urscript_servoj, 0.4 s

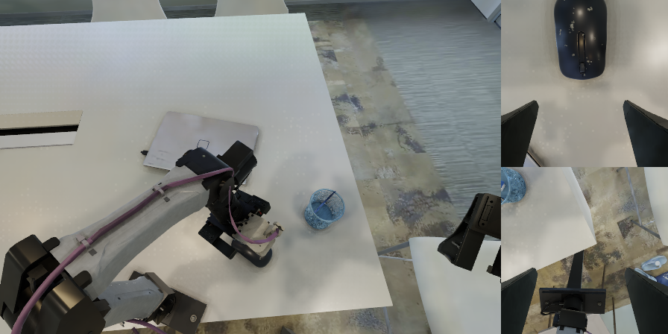R joints -10 85 111 -88 -6 -9, 272 -265 305, 47 2 -88, 1 -100 -1, 87. L joints -16 84 62 -69 26 90, 217 123 99, -14 -42 -90, -96 28 2, 87. Camera 95 34 702, 43 17 -89, 37 -93 0
servoj([-0.1793, 1.4818, 1.9313, -1.5345, -0.1050, -0.1591]) # right
rq_move(0) # right
servoj([-0.2817, 1.4634, 1.0884, -1.2115, 0.4575, 1.5744]) # left
rq_move(0) # left

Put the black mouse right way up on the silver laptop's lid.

servoj([-0.3200, 1.4705, 1.0400, -1.1430, 0.4817, 1.5464]) # left
